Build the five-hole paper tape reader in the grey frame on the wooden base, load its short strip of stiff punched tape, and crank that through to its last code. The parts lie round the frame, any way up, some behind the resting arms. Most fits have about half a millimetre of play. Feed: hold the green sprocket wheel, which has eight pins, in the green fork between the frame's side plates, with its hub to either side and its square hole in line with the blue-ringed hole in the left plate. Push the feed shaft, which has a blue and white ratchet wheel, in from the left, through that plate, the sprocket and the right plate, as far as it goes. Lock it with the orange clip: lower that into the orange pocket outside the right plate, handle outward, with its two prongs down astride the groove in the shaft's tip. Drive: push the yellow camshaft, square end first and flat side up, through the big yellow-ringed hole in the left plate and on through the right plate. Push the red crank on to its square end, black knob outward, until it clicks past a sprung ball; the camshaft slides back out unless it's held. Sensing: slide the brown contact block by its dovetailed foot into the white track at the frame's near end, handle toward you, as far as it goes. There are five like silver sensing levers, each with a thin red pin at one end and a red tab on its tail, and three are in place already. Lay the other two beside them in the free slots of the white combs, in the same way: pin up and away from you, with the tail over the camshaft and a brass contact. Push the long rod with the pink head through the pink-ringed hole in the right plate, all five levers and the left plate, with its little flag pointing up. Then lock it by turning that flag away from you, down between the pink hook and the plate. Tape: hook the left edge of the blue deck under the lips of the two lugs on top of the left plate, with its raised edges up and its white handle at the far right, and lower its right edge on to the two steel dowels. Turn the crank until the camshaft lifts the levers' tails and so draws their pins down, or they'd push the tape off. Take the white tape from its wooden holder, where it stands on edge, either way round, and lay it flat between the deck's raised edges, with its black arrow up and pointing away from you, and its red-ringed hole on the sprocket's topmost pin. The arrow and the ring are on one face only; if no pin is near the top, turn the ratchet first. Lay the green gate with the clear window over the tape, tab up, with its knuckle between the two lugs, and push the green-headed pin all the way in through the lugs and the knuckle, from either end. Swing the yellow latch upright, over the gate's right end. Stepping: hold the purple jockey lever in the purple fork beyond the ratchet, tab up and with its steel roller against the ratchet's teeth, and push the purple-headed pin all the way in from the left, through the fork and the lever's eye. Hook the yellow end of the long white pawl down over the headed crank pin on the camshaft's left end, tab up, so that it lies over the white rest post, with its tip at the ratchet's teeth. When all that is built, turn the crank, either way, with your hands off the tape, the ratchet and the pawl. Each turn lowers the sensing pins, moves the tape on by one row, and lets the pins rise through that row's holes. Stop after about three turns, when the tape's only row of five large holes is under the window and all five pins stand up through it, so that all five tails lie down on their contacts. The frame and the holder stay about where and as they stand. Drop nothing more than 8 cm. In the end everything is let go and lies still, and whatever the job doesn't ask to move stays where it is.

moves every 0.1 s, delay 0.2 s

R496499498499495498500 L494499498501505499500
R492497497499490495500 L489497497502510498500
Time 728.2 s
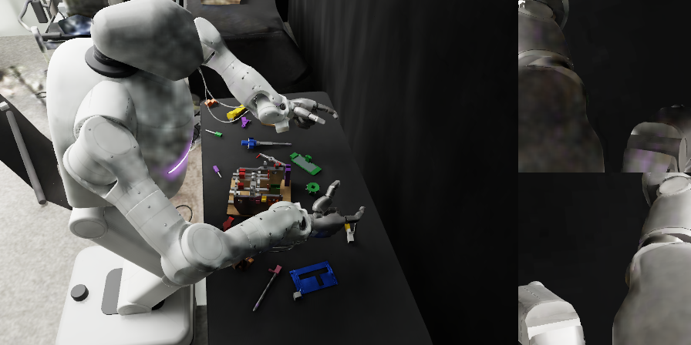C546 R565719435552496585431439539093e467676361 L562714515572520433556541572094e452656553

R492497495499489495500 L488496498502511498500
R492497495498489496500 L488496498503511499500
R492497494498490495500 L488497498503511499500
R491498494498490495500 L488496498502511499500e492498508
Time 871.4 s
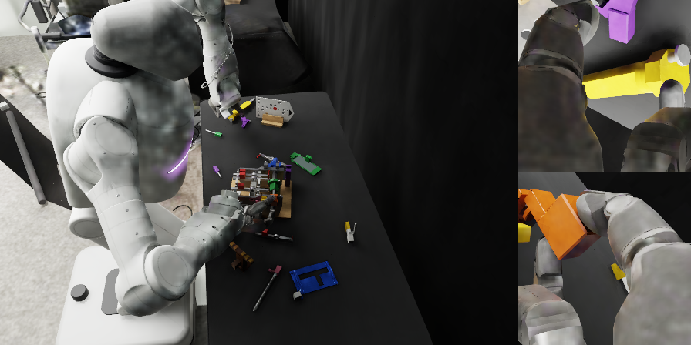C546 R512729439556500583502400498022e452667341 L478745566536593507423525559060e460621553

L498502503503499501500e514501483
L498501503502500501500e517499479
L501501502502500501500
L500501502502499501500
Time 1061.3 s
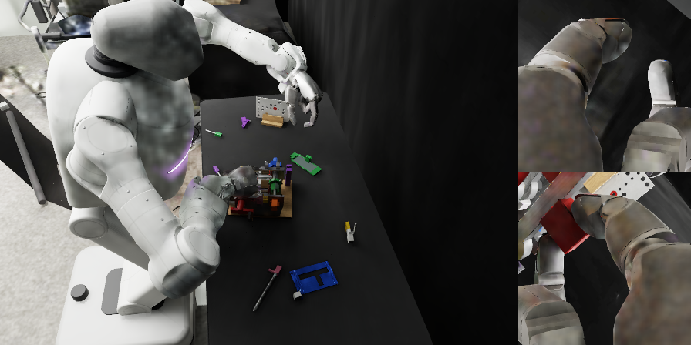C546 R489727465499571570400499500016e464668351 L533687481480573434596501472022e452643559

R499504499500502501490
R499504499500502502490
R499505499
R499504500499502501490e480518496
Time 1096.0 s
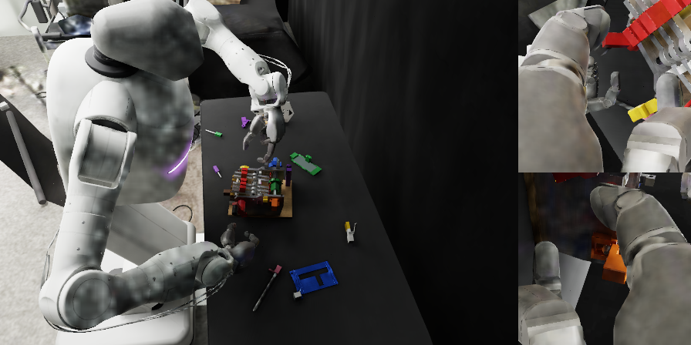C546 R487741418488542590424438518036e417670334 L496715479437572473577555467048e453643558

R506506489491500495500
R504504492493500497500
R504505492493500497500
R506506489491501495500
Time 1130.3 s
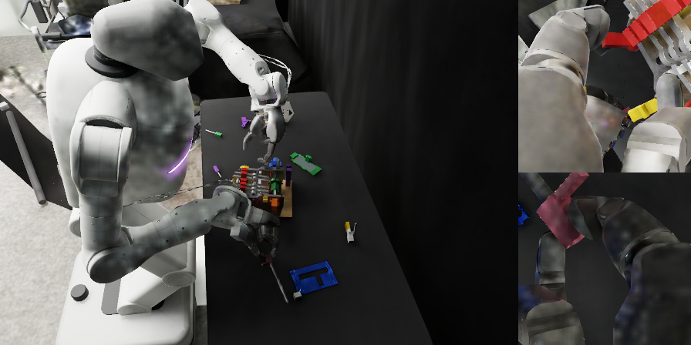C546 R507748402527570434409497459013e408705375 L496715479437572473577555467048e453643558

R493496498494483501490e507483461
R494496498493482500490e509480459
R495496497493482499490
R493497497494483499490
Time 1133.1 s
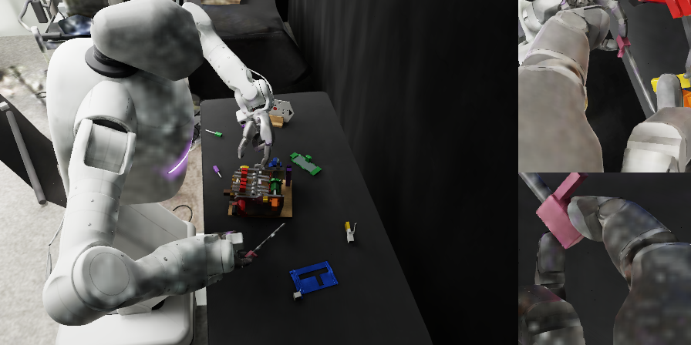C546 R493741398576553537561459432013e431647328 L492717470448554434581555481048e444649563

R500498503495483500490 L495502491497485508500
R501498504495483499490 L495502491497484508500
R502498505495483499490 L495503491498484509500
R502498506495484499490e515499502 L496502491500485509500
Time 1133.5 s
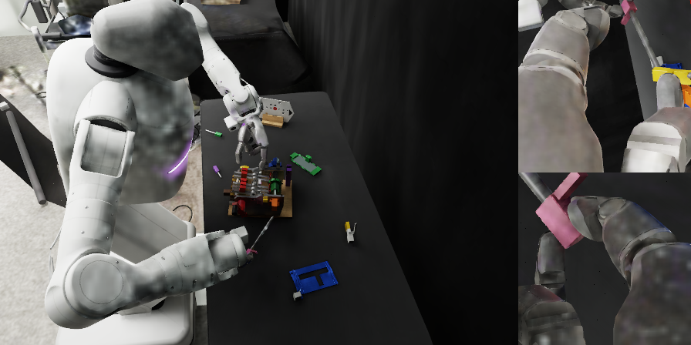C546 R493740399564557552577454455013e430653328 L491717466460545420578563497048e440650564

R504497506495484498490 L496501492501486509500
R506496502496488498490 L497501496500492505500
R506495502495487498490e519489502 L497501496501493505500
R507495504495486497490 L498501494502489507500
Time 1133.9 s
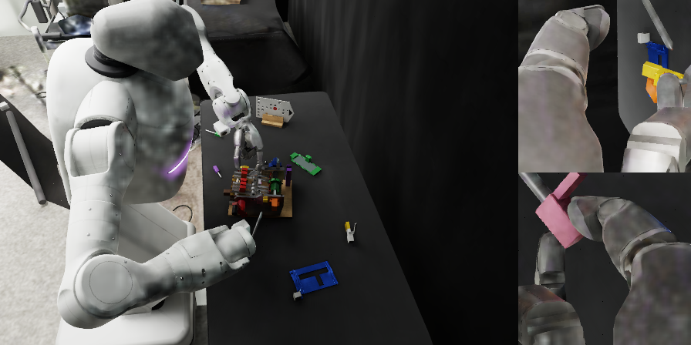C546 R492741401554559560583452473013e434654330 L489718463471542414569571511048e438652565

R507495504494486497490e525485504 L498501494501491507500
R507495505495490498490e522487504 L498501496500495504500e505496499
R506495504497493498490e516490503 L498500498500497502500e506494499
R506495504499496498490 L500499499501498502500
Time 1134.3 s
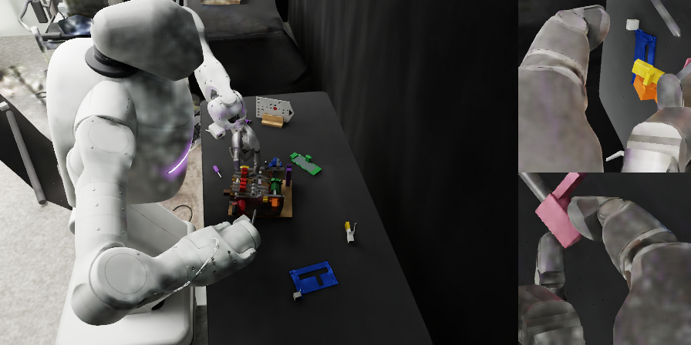C546 R492740403546562564586450488013e440651331 L488719461478541411561577521048e439652564

R502499504 L500500499501498502500
R500500504499499500490 L499500498500498502500
R500500504499498500490 L499500499500498502500
R502499504 L499500499501498501500
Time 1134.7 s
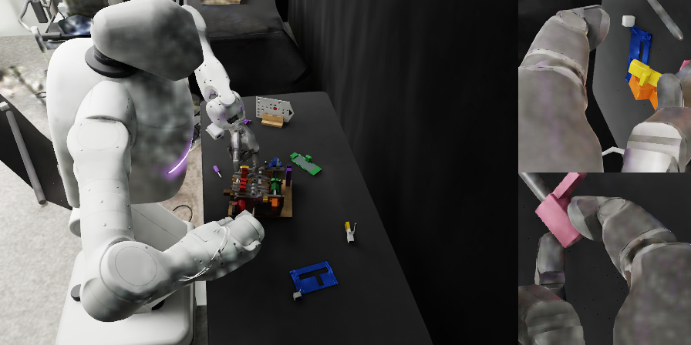C546 R494739405544562565585448492013e444649331 L488718460480541411558578523048e440651564

R500499504 L499500499501498501500e506494499
R500499504500499499490 L499500499500498502500e508492499
R501500504499498499490 L501499499
R501500504 L500500499500499501500
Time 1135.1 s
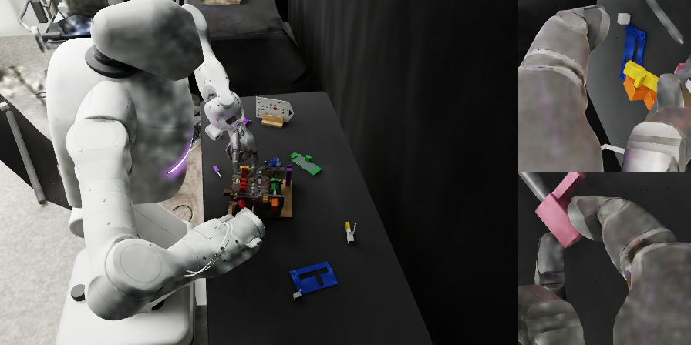C546 R494739406543562566585448493013e446648332 L488719460482542411555579526048e441650564

R500500504 L499500499501498501500
R500500503500498500490 L499500498501498502500
R500500503e508493503 L499500498500498502500
R500499503e509492503 Le507493498
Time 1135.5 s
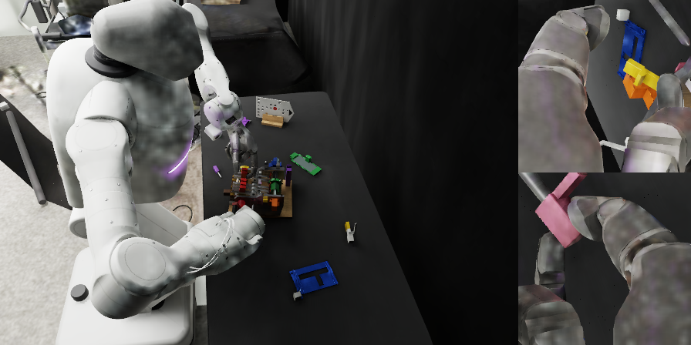C546 R494739408542562566585447496013e448648333 L487719459483542411553580528048e442649564

R502498502 Le507493499
L502499500
hold
hold
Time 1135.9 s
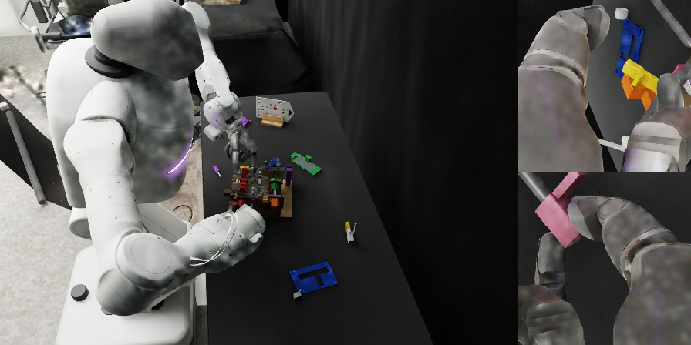C546 R494739408542562566585447496013e450646334 L487719459484542411553580528048e444648563

R500500502
R500500503
R500500504
R500500504
R500500504501501500490
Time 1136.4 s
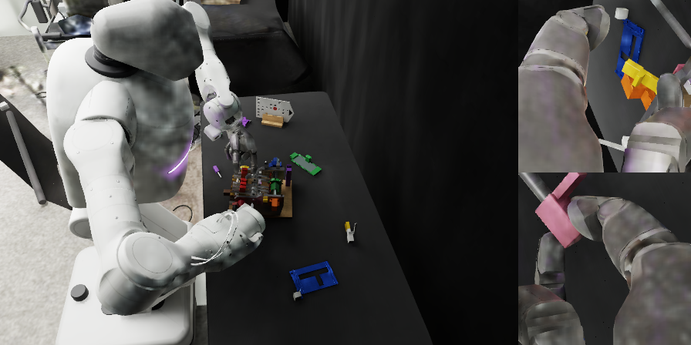C546 R494739409542562566585447496013e450646334 L487719459484542411553580528048e444648563

R500500504e508492503
R500500503e510490504
R503499503500500499490
R501500501
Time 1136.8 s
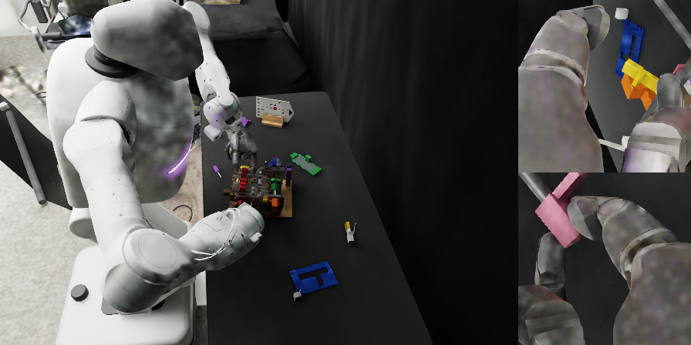C546 R494739411542562567585447495013e452645335 L487719459484542411553580528048e444648563

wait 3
R500500501
R500500502
R500500503
R500500503
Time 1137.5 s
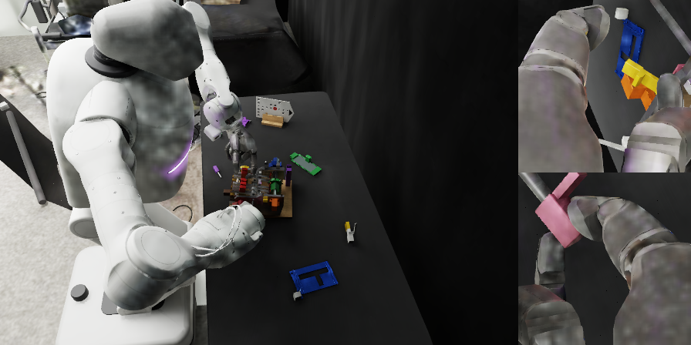C546 R494739412542561567585447495013e454644336 L487719459484542411553580528048e444648563

R500500503e509490504
R500500503e511488505
R502499502
R501499502
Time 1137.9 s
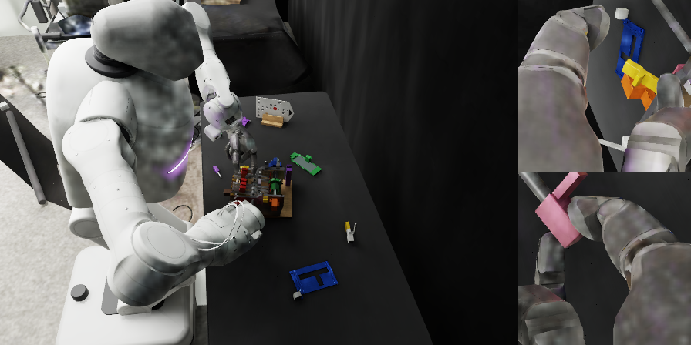C546 R494739413542561567585447495013e456642337 L487719459484542411553580528048e444648563

R500500502
R500500503e509491506
R500500503e511488507
R501499502
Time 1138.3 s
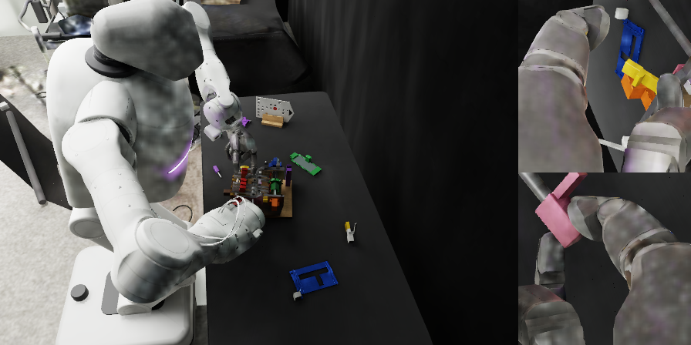C546 R494740414543561567585447494013e458641338 L487719459484542411553580528048e444648563

R501500502
R500500503
R500500503e509491507
R500500503e511489508
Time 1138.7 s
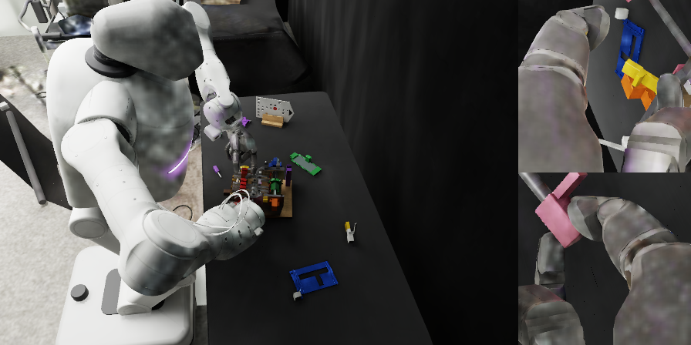C546 R494739415542561566585447495013e461638340 L487719459484542411553580528048e444648563

R501499502
R501500502
R500500503
R500500503e508492507
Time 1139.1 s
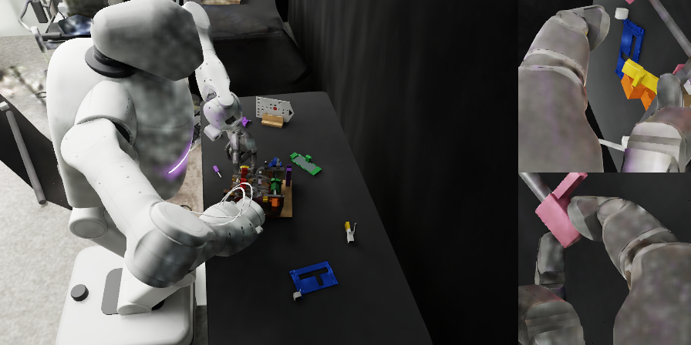C546 R494739416542561567585447495012e464635342 L487719459484542411553580528048e444648563

R500500502e509491508
R501499502
hold
hold
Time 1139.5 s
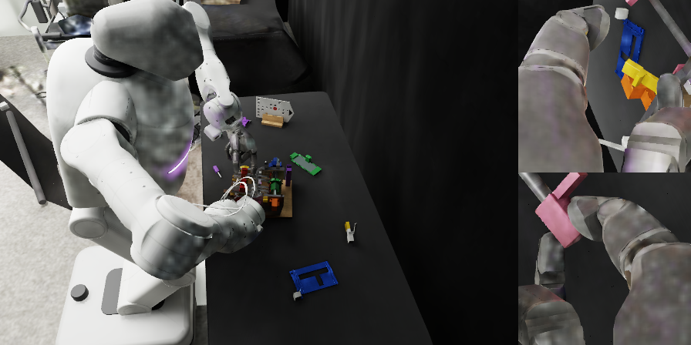C546 R494739417542561567585447495012e466634344 L487719459484542411553580528048e444648563

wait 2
R500500502
R500500503
R500500503
R500500503
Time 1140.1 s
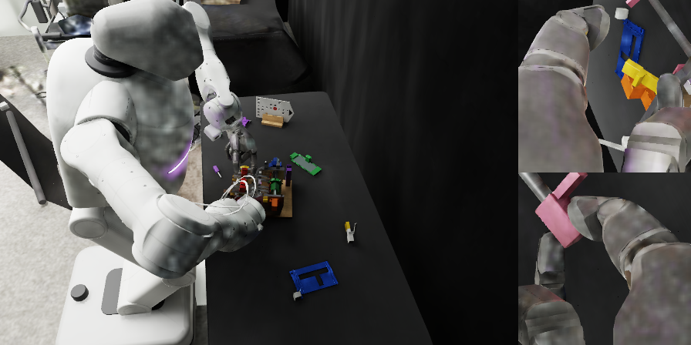C546 R495739417542561566585447495012e467634344 L487719459484542411553580528048e444648563

R500500504e507495507
R500500503e507494508
R501500503
R500500503
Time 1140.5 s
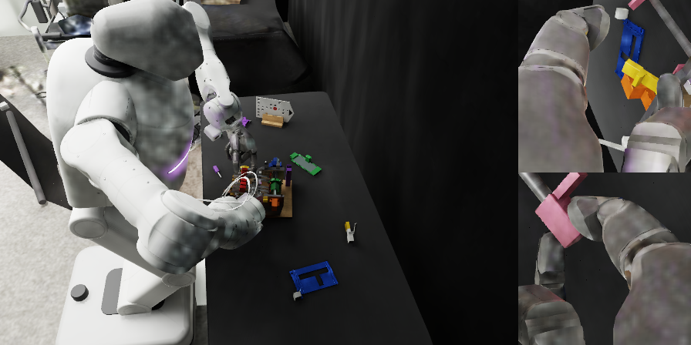C546 R495739419543561567585447495012e468633346 L487719459484542411553580528048e444648563

R500500503
R500500503
R500500503
R500500503
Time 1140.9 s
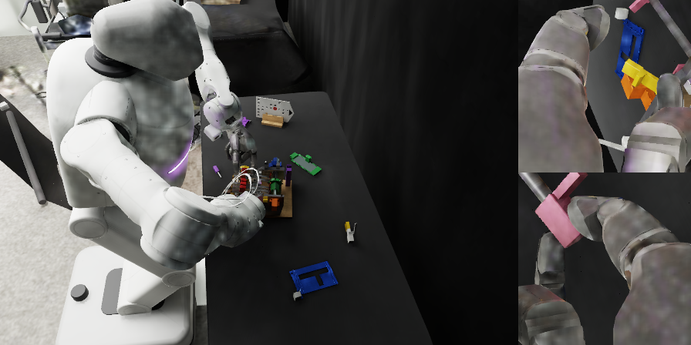C546 R495739420542561567585447495012e470632348 L487719459484542411553580528048e444648563

R500500503e505496506
R501500504e506496507
R501500503
R500500503
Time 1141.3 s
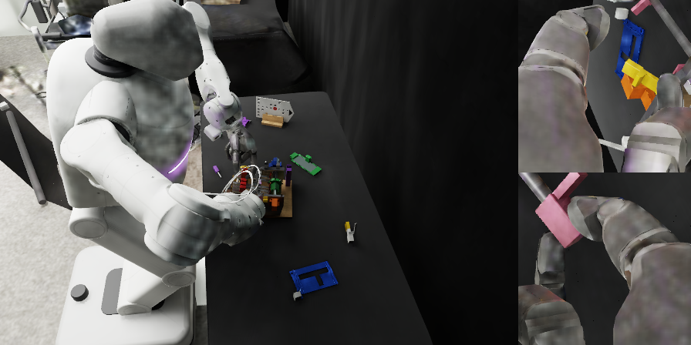C546 R495739422542561567585447495012e471632349 L487719459484542411553580528048e444648563

R500500504
R500500503
R500500503
R500500503
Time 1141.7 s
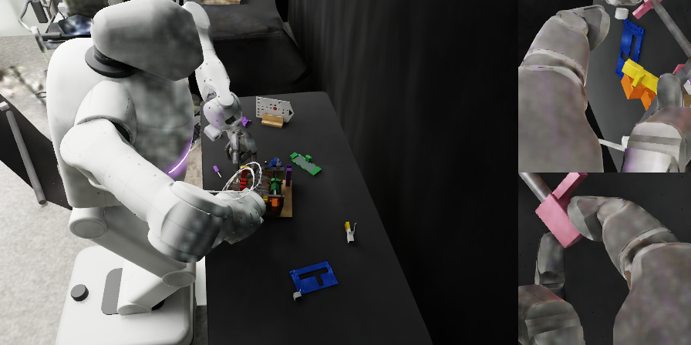C546 R495739423542561567585447495012e472631350 L487719459484542411553580528048e444648563

R500501503
R500501503
R500500503
R500500503501500499490
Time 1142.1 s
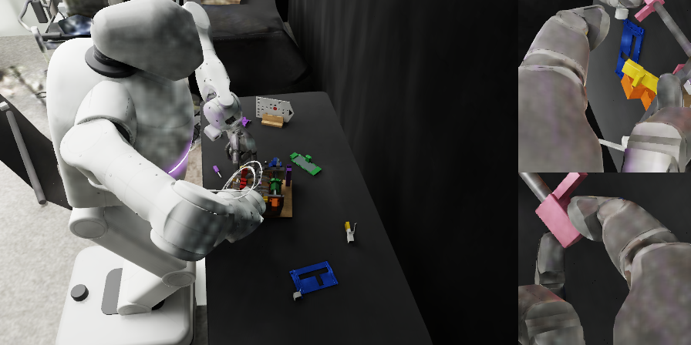C546 R495739424542561567585447495012e473632351 L487719459484542411553580528048e444648563

R500500503
R500500503
R500500503
R501500504499500501490
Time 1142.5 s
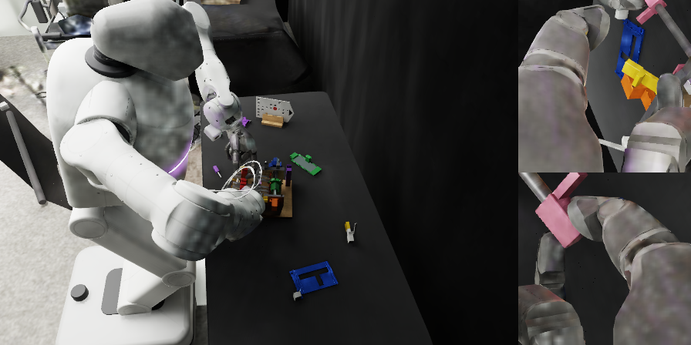C546 R495739425543561567584446494012e473632352 L487719459484542411553580528048e444648563

R501500504
R500500503
R500500503501500499490
R500500503503499499490
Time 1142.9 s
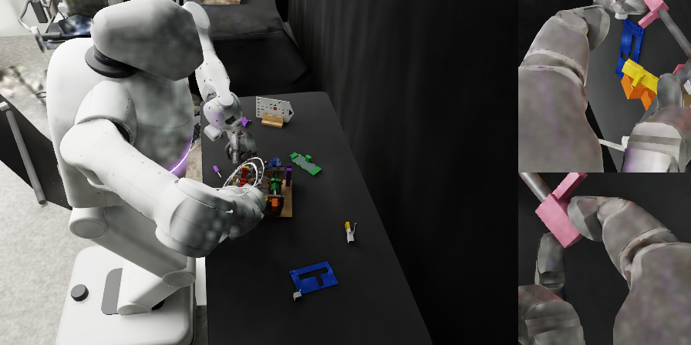C546 R495739427542561567585447495012e474632353 L487719459484542411553580528048e444648563

R500500503
R500500503500500501490
R500500504
R500500503
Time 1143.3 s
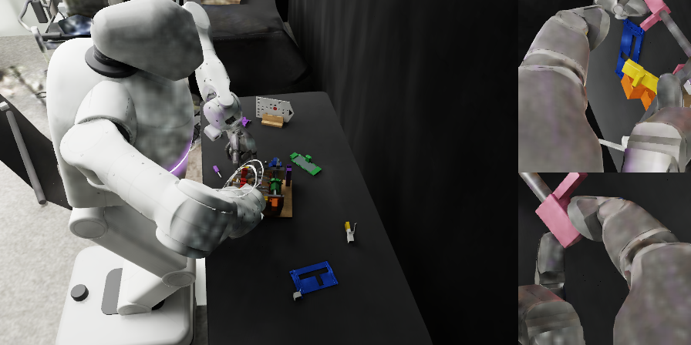C546 R495739428542560568585447494012e475633353 L487719459484542411553580528048e444648563

R500500503
R500500504501500499490
R500500503503499499490
R500500503
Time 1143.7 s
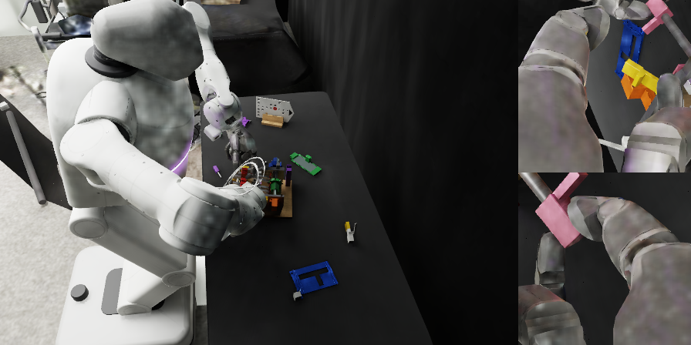C546 R495739430542560568584447494012e475633354 L487719459484542411553580528048e444648563

R500500504500500501490
R500500503
R500500503
R500500504
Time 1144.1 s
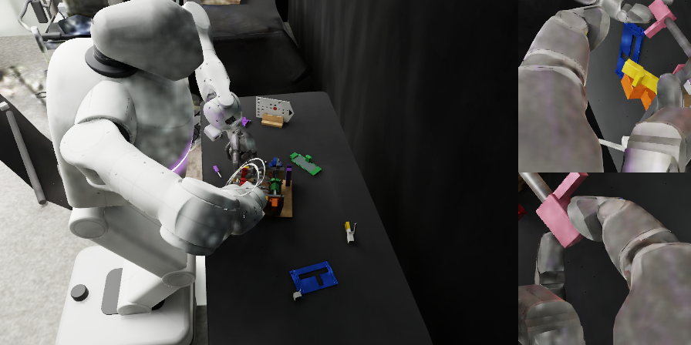C546 R495739431542559569585447494012e476633354 L487719459484542411553580528048e444648563

R500500503
R500501503501500500490
R500501503
R500500503
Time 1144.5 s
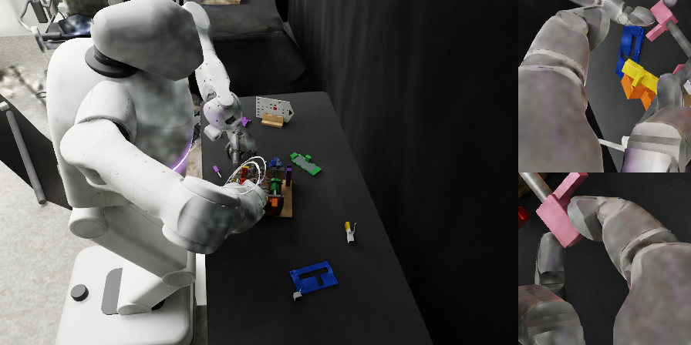C546 R496739432542558570585447494012e476634355 L487719459484542411553580528048e444648563

R500500503
R500500503
R500500503
R500500503
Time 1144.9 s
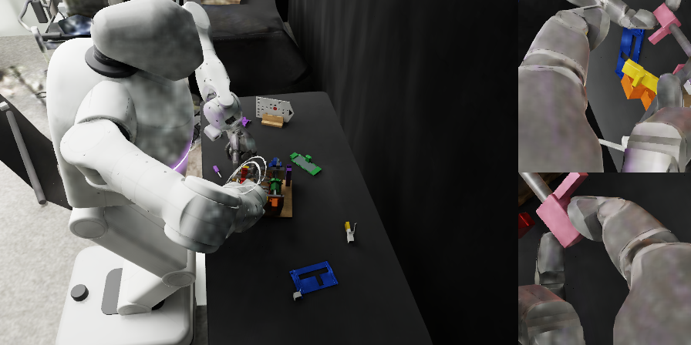C546 R496739434542558570585447494012e477634356 L487719459484542411553580528048e444648563

R500500504
R500500504
hold
hold
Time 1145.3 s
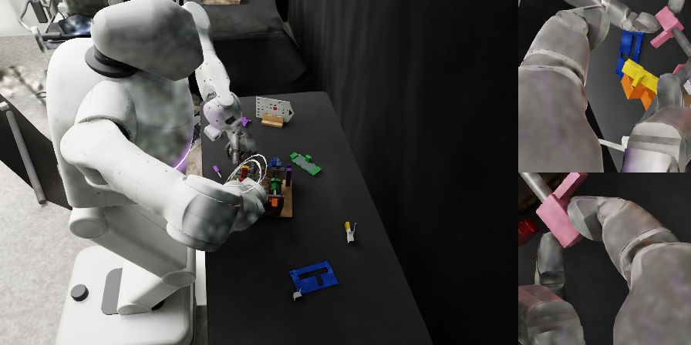C546 R496739435542558570585447494012e478634357 L487719459484542411553580528048e444648563

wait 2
R500500500500500500518
R500500500500500500518
R500500500500500500512
hold
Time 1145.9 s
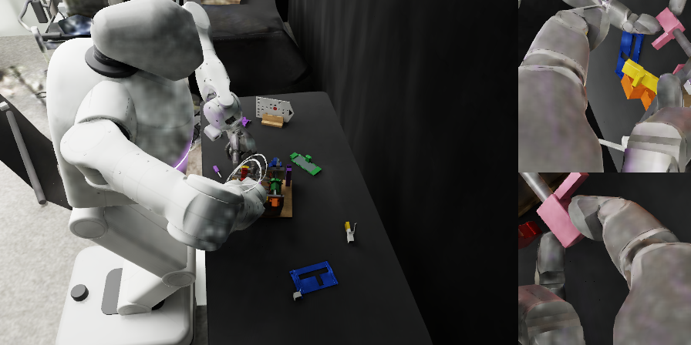C546 R496739435542558570585447494024e478634357 L487719459484542411553580528048e444648563

hold
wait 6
R499499494500499498507
R498498489500498496507
R499497488500498496500
